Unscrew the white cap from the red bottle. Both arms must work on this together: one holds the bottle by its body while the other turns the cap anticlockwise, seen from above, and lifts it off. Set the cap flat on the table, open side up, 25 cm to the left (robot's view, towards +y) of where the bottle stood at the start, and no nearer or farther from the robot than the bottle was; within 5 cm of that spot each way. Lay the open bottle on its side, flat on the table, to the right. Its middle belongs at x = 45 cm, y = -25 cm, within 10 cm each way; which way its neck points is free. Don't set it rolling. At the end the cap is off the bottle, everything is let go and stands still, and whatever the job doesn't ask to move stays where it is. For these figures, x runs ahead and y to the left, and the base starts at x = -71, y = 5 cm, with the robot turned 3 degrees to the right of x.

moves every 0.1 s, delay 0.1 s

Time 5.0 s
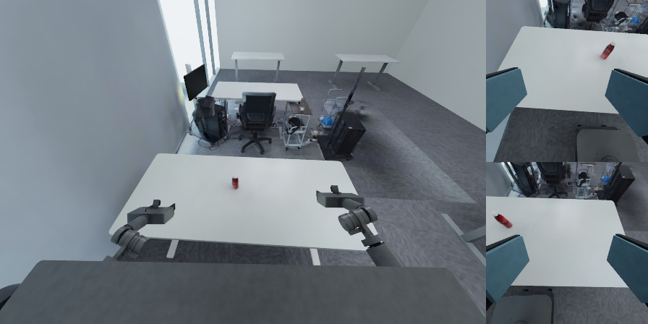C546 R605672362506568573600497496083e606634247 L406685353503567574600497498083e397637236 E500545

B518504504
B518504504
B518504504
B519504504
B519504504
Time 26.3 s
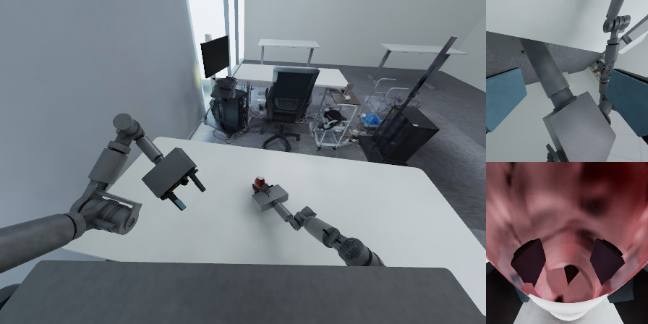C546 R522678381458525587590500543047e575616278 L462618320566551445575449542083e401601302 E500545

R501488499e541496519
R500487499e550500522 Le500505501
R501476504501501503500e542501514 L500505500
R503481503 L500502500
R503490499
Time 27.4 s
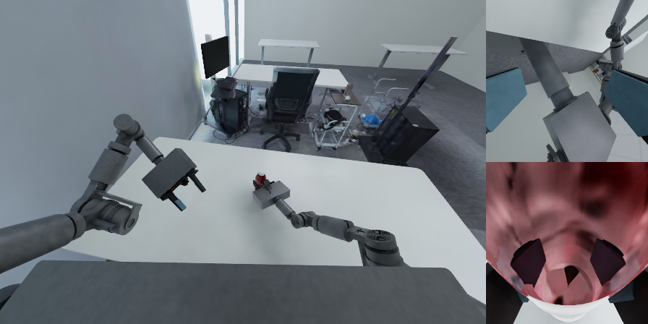C546 R522669380458525587590500543047e591615283 L462619320566551444575449542083e401601302 E500545

hold
hold
hold
hold
R490497495502496498500e501499501
R462485482507486493500e500496505
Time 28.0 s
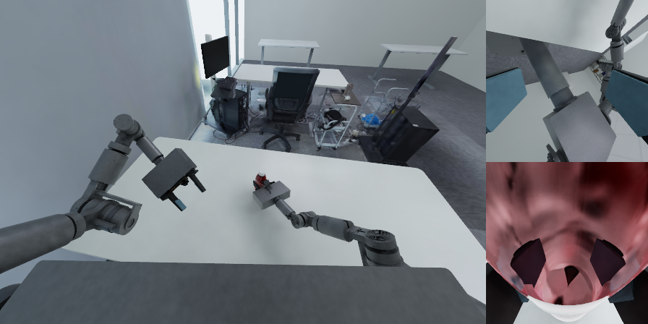C546 R522669380458525587590499544047e591614284 L462619320566551444575449542083e401601302 E500545

R433470463514474487500e500491510
R416459442521465484500e501487514
R415455425527461483500e500484516
R427456417531462484500e499483515
R445462418531466487500e500485514
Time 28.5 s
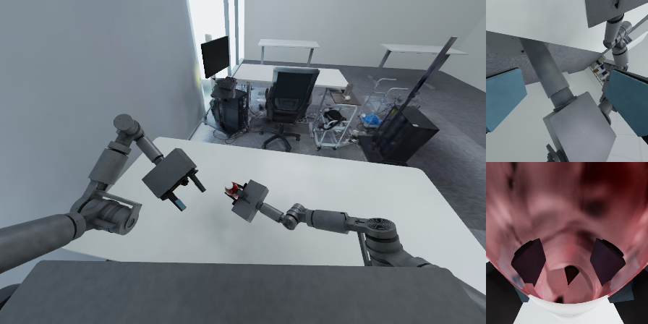C546 R483651352420515559547456576047e591609289 L462619320566551444575449542083e401601302 E500545

R464472432526474492500e500488511
R481484458516484496500e499492506
R493495484506494498500e500497503
R499499498
hold
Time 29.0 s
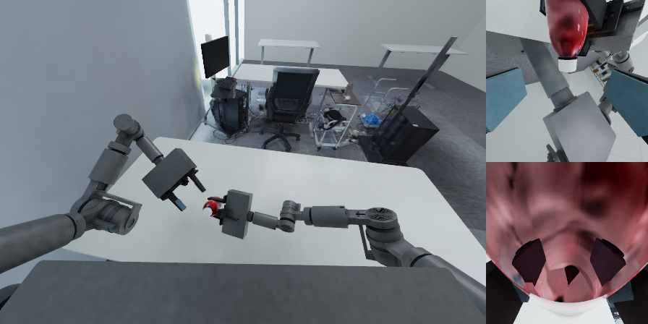C546 R469641328406511534516428568047e591604293 L462619320566551444575449542083e401601302 E500545

hold
hold
L503503497500500500495
L507506495500500500495
L508507494500500500493
L508507494500500500495
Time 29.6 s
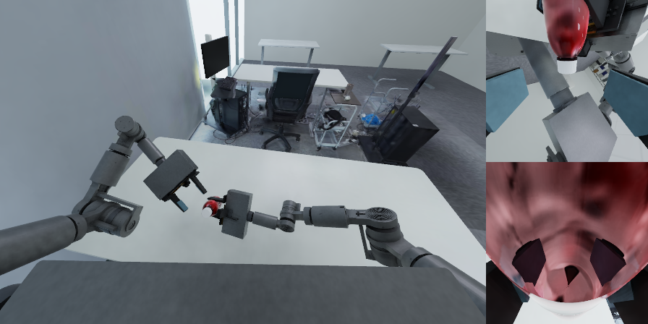C546 R469641328406511534516428568047e591604294 L464620319566551445575449542078e402603301 E500545

L508507494500500500493
L509507494500500500494
L509507494500500500493
L508507494500500500494
L508506494500500500493
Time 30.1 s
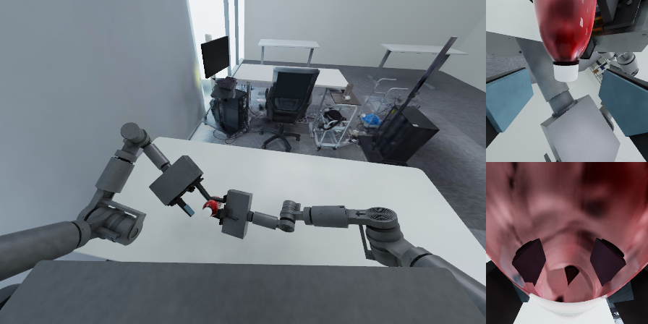C546 R469641328406511534516428568047e591604294 L468623315566551445575449542068e404607298 E500545

L508506494499500500494
L508507494499500500493
L508507493500500500494
L507506494500500500493e496505497
L506505495500500500493e495503498
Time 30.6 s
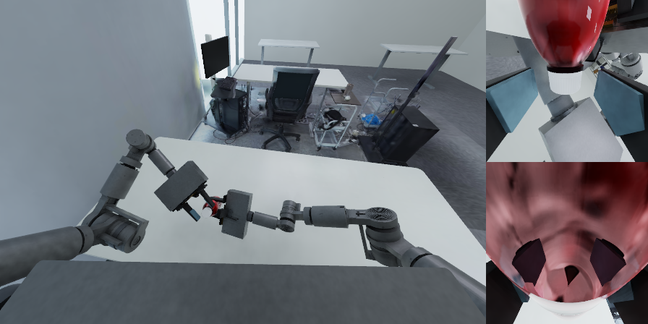C546 R469641328406511534516428568047e591604294 L472626312566551445575449543057e406610296 E500545

L503505496500500501493
L503503497500500500493
L502502498500500500493
L501502499500500500494
L500501500500500500493
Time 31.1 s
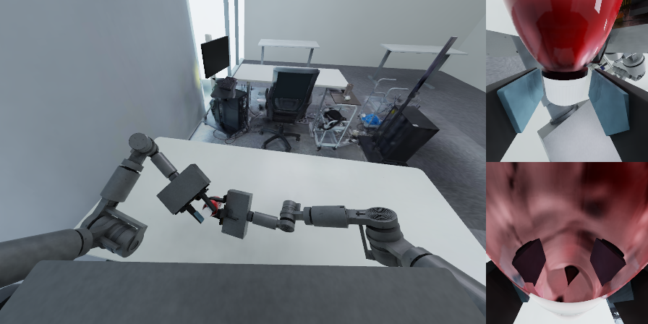C546 R469641328406511534516428568047e591604294 L474627311566551445575449543046e405611295 E500545

L500501500500500500493
L500500500500500500493
L500500500500500500493
L500501500500500500493
L500501500500500500493
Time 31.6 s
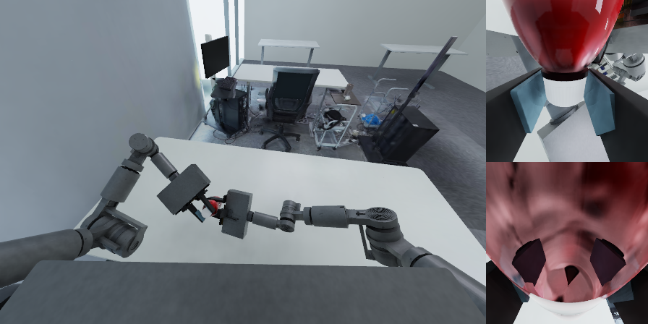C546 R469641328406511534516428568047e591604294 L474628311566551445575449543035e405611295 E500545

L500500500500500500493
L500500500500500500493
L500501500500500500495
L500501500500500500495
L501500500500495494506
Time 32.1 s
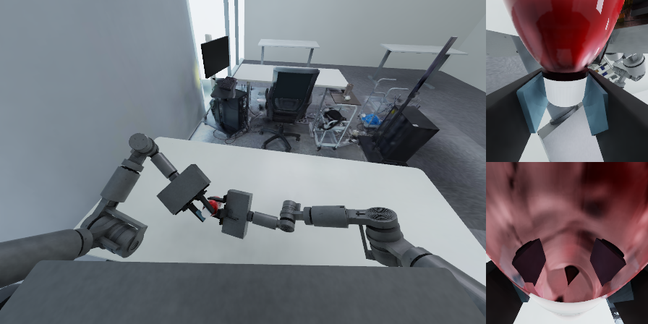C546 R469641328406511534516428568047e591604294 L474628311566551445575449543031e405612294 E500545

L501499501499489489500
L501500500499487487500
L501500500499488487500
L500501500499488487500e492522470
L500501501499487487500e494521468
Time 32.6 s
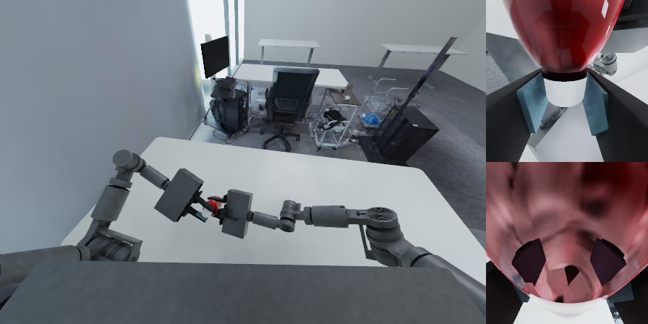C546 R469641328407511534516428568047e592604294 L475627311584535459553437556031e402621282 E500545

L500500501499487487500
L501500500499487487500
L500500500499488488500
L500501501499488488500
L500500501499487487500
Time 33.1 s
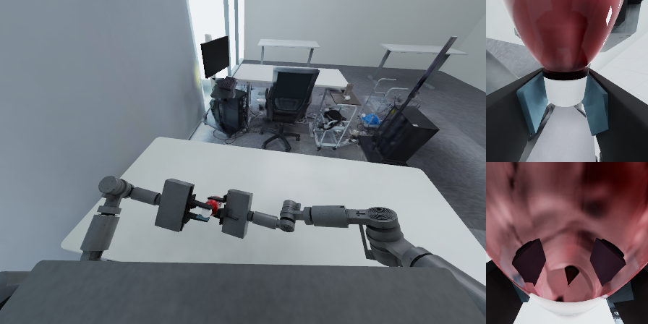C546 R469641328407511534516428568047e591604294 L475626312597512480523429567031e402631265 E500545

L500500500498487487500
L500501501498487487500
L500500501499487487500e506507467
L500500500499488487500e505506468
L499501499499488487500
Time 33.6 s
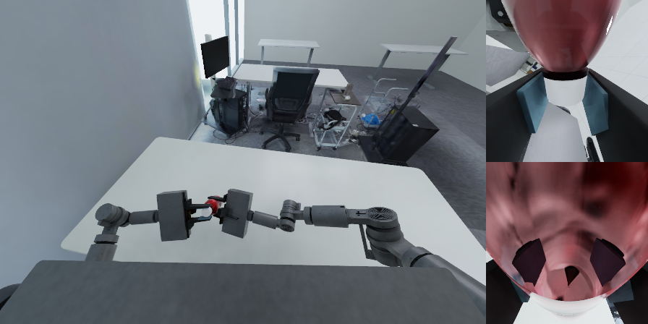C546 R469641328407511534516428568047e592603294 L475625313599487504488429570031e408635247 E500545

L499500500498487487500
L500500501498487487500
L500499500499488487500e507500474
L499498499499488487500e503500474
L498500498498488488500
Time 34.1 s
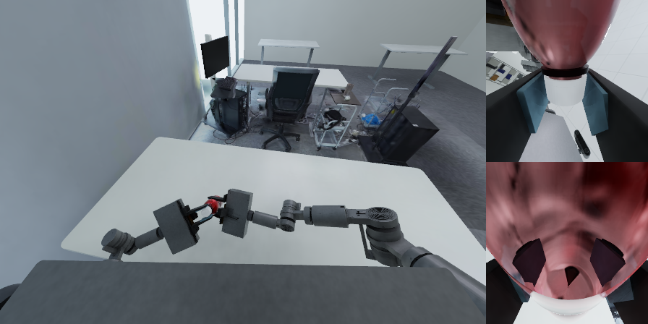C546 R469641328407511534516428568047e592603294 L474624314589464527456438564031e414636233 E500545

L499499499498487487500
L500497497499492492500e501499484
L500495494e484502488
L500494490
L500493490
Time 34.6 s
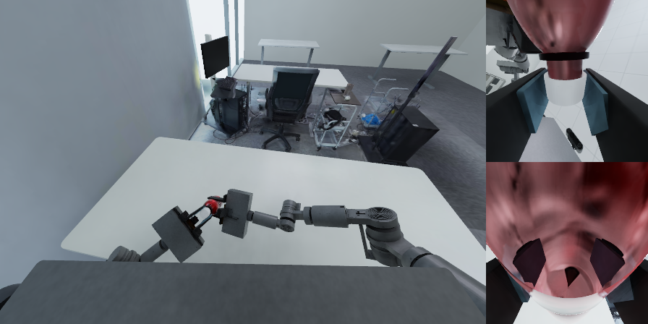C546 R469641328407511534516428568047e591603294 L473622312579453539439446558031e415635224 E500545

L499492490e485501488
L499491490e481501488
L500496492
L501500498
hold
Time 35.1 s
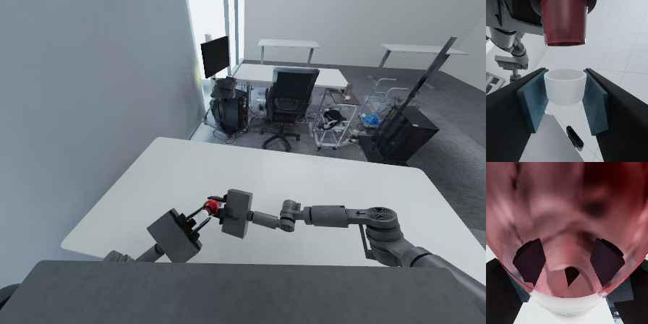C546 R469641328407511534516428568047e592603294 L473618308579453539439446558031e411635219 E500545

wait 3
R502502503501501499500e501501500
R507505511503502497500e504500500
R514510524505504493500e507500501
R524515536507506489500e511499501
R533519546508508486500e515499501
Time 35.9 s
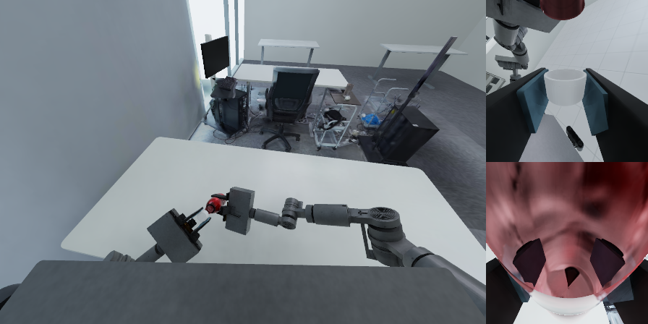C546 R473644334409517538512424563047e594603294 L473618308579453539439446558031e411635219 E500545

R544522554509509482500e518499501
R555524559509510479500e521498501
R567525562509510477500e523498500
R579526561507510475500e525497500
R590524559505511474500e526497498
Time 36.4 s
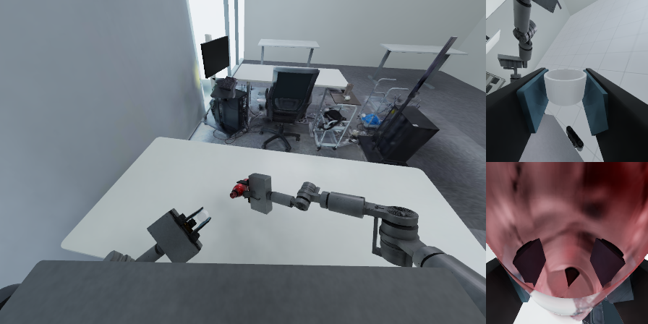C546 R503658363429542556489414550047e604602294 L473618308579453539439446558031e411635219 E500545

R599525551502510473500e527497497
R606522543500509473500e527496496
R611520532497509473500e528496495
R613518521494508475500e527496494
R612515510491507477500e527496494
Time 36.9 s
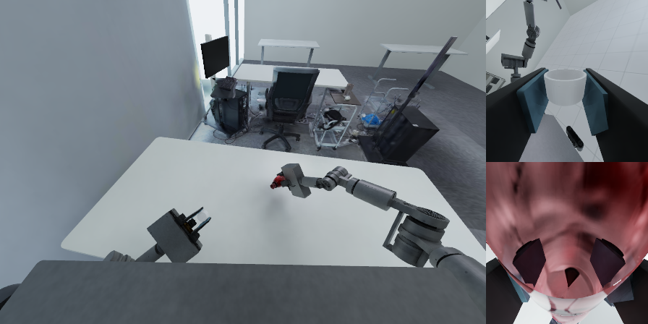C546 R558671384468570564456430555047e618600292 L473618308579453539439446558031e411635219 E500545

R607512498489506479500e525495493
R599508489488505482500e524496492
R589506481487504486500e522496492
R578504476487503489500e520496492
R566503474487503491500e516496493
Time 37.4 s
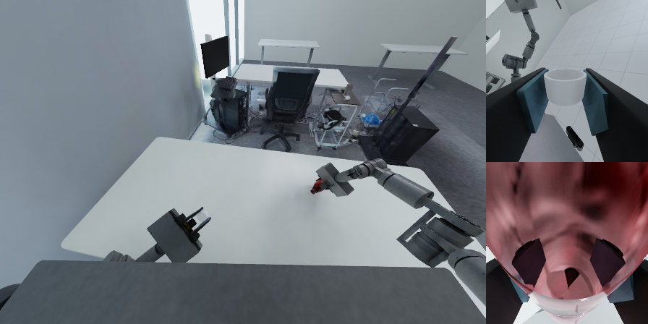C546 R610676377500589546442463572047e630598288 L473618308579453539439446558031e411635219 E500545

R554501475489503493500e513497495
R541500479491501496500e511498495
R529500484493501498500e508498497
R516500491496501499500e504499498
R505500496e502500499
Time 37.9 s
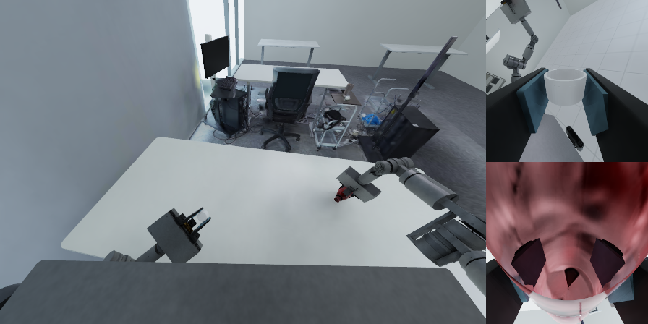C546 R633676366510595529441482579047e636596285 L473618308579453539439446558031e411635219 E500545

R501500499
hold
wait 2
L500501501e498501502
L503503506501499502500e498502505
L506506513503496504500e498502509
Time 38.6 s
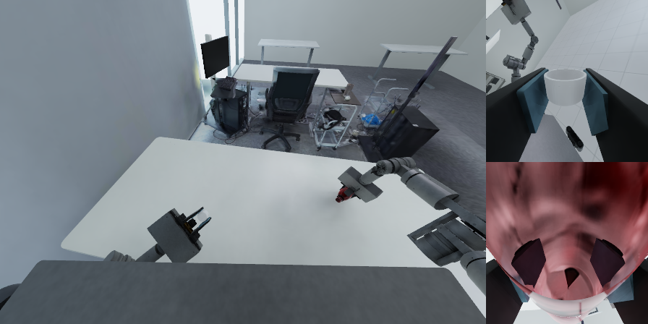C546 R634676365510595529441482579047e637596285 L473618308579453540439446558031e411635220 E500545

L509508520504494505500e498503513
L513511525504493507500e497504518
L516514529505492509500e496504521
L518518532506492511500e496504525
L521522535507491514500e496503529
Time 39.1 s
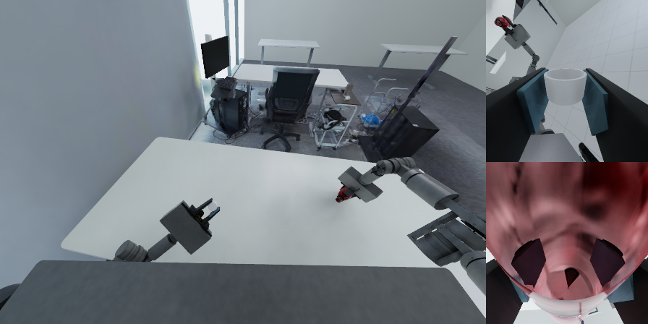C546 R634676365510595529441482579047e637596285 L480624321579461547440433545031e410636228 E500545

L523525537509490518500e496502531
L523528536510491521500e496501533
L522532536511491523500e495499534
L520535536512491526500e495498536
L517538536513492529500e495496537
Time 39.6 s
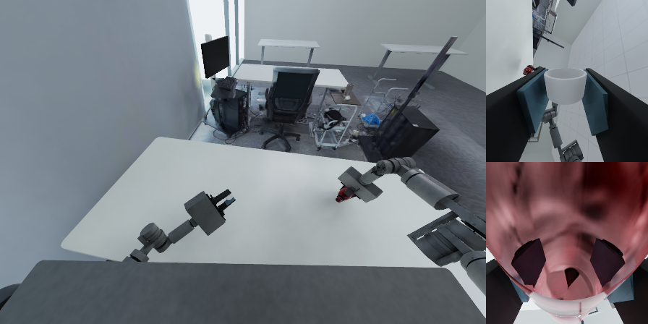C546 R634676365510595529441482579047e637596285 L492640341580482557465409520031e408636245 E500545

L512540536515493532500e496494537
L506541536516494534500e496492537
L498540535516494535500e496490536
L491537535517495536500e495489535
L484534536518496537500e496487534
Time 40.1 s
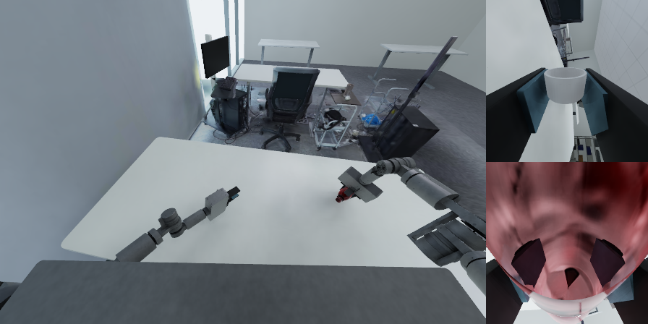C546 R634676365510595529441482579047e637596285 L495662360574512567525404490031e406632263 E500545

L476529537517496537500e497486532
L470524536516496537500e496486530
L467518535516497536500e496486527
L465510534516498533500e497485525
L464505532514498530500e497486522
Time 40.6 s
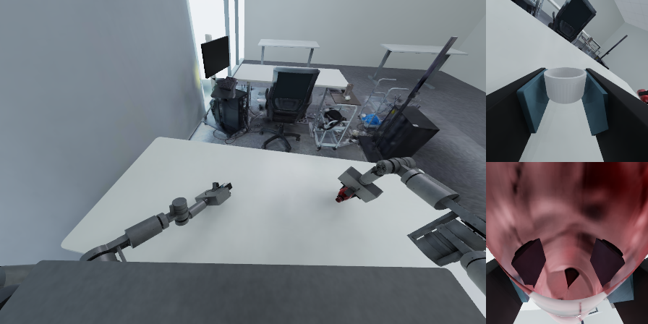C546 R634676365510595529441482579047e637596285 L481675379552532579580449468031e405625279 E500545

L466502528512498528500e498487519
L470498524510498524500e499489515
L475497519508498519500e499491512
L481497514506498513500e499494509
L489498508503499508500e499497505
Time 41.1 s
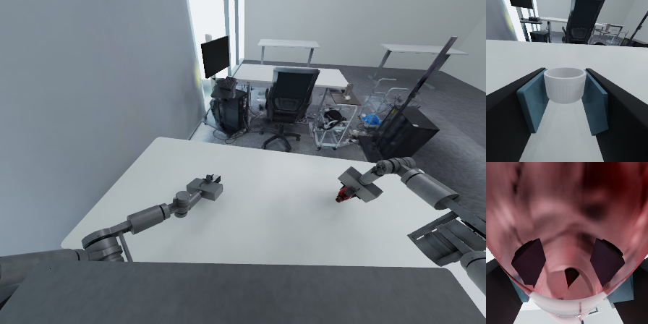C546 R634676365510595529441482579047e637596285 L466675392534534588594494466031e404619287 E500545

L495499503501500503500e499499502
hold
hold
hold
hold
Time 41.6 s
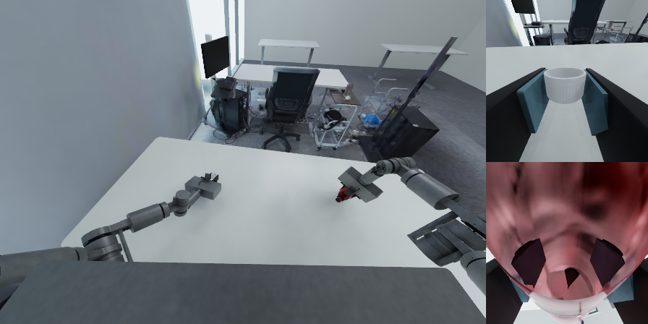C546 R634676365510595529441482579047e636596285 L464675393532534588594499466031e405619288 E500545

R500506500 L500506500
R500511500 L500511500
R500512500 L501512499
R499512500 L500512499
R499512500 L500512500
R499512499 L500512500
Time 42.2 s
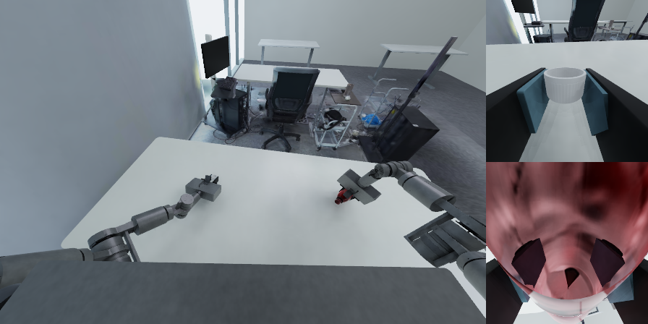C546 R635681365510595529442482579047e635598285 L464679394532534589594500466031e409619287 E500545

R499512499 L501512500
R499512500500500499500 L501512500
R499509500 L501509500
R499506500 L501505500
R500505500 L501503500
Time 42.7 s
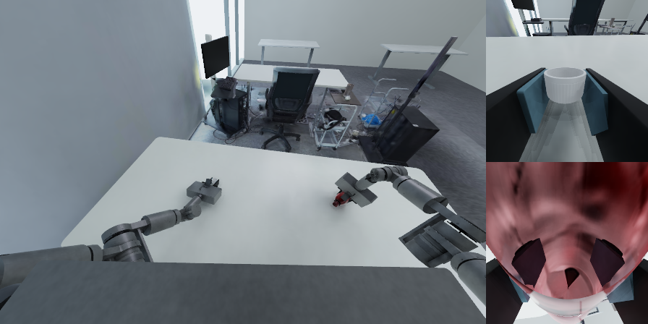C546 R634686365511595529442483579047e632599286 L464685393532534589594499467031e418616289 E500545

R500504500 L501504500
R500503500 L500502500
R500502500 L500502500
R499501500500500500521 L499501500500500500517e508495503
R500501500500500500521 L500501500500500500517e508495503
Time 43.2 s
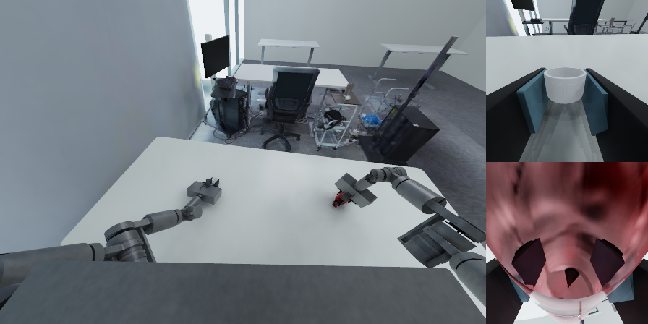C546 R634687365511595529441483579051e631599286 L464686393532534589594499467035e420615290 E500545

R500500500500500500511 L501500501500500501507e507498499
Le505501497
L498500500
hold
R499495498 L498495499e482512490
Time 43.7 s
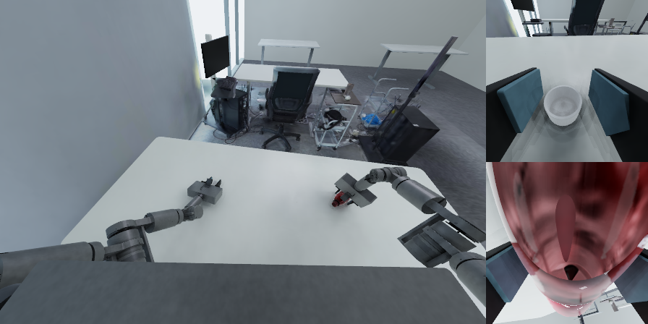C546 R634687365511595529441483579067e632599286 L464685393532534589594500467047e419615290 E500545

R499490496 L499489499e472517485
R500492498 L496490499
R500491498 L498491498500500499505
R499488496 L499488497500500499505
R500492497 L500490498
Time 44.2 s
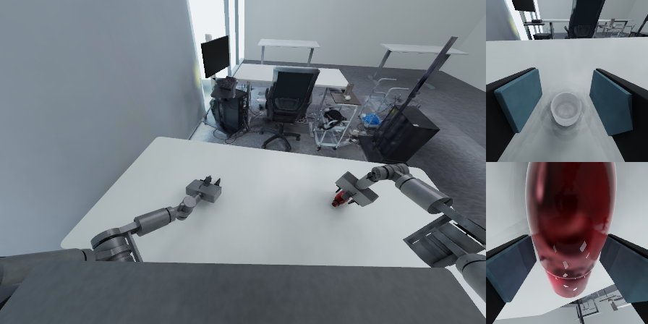C546 R633682364510595529441483579067e635599284 L464680393531534589594500467051e410619287 E500545

R500492498500500500507 L500491496
R500489497500500500507 L499488495
R500491498 L500491497
R500491498 L500491496500501500506
R499489497 L500487494500501500506
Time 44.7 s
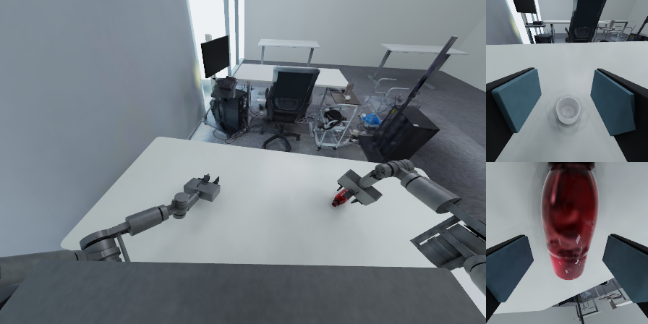C546 R633677362510595529441483579073e638597283 L463676391531534589595499467053e403620286 E500545

R500492498e502503496 L500491496
R500492498e502503497 L500491495
R497489497 L500488493e489503494
R499491498 L501491495e493504492
R501497500 L501497497
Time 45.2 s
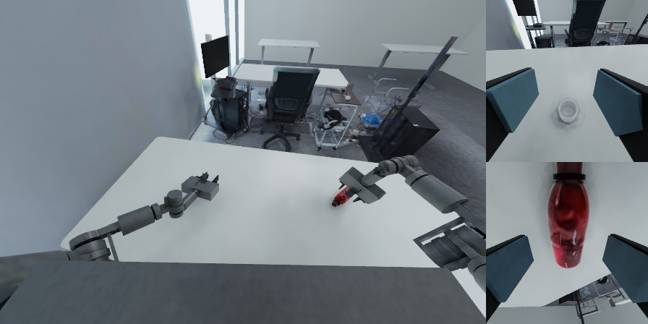C546 R632672361511595529441483579073e640597281 L462670389531534589594500467057e397620286 E500545

L502499498
L503499498
L502499498
L502499498
L503499498
hold
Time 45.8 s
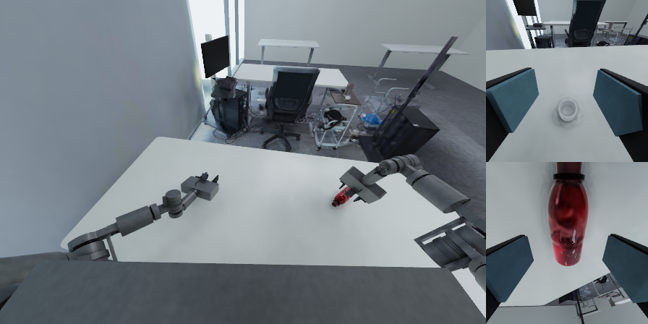C546 R632671361511595529441483579073e640597281 L462670389531534589594499467057e396620285 E500545

hold
hold
hold
hold
hold
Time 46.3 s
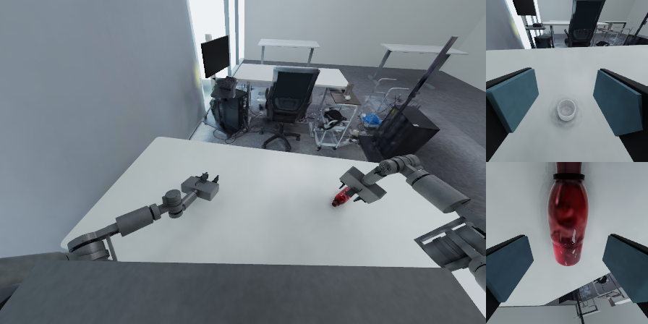C546 R632671361511595529441483579073e640597281 L462669389532534589594499467057e396620285 E500545

hold
hold
hold
hold
hold
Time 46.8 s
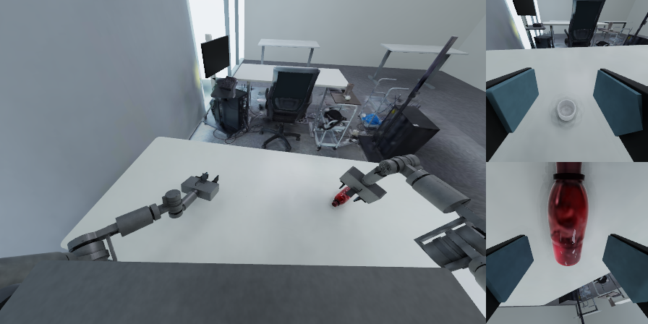C546 R632671361511595529441483579073e640597281 L462669389532534589594499467057e396620285 E500545

hold
hold
hold
hold
hold
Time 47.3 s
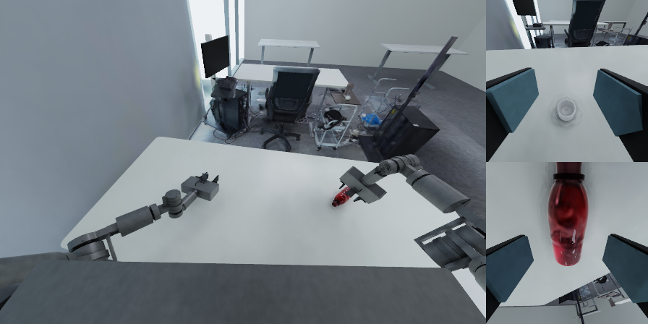C546 R632671361511595529441483579073e640597281 L462669389532534589594499467057e396620285 E500545

done
